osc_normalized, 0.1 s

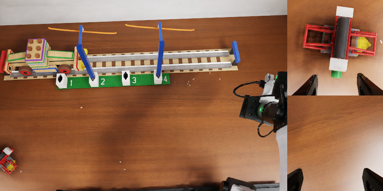R 250 -333 191, 36 -13 -92, -33 -94 0, 68. L 111 564 68, 42 -27 -87, -52 -86 2, 46. Camera 29 22 899, 37 -1 -93, -4 -100 0

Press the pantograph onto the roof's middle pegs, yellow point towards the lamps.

[0.000, 0.000, 0.000, 0.000, 0.000, 0.000, -0.46, 0.015, -0.005, -0.021, 0.009, 0.004, -0.001, 0.04]
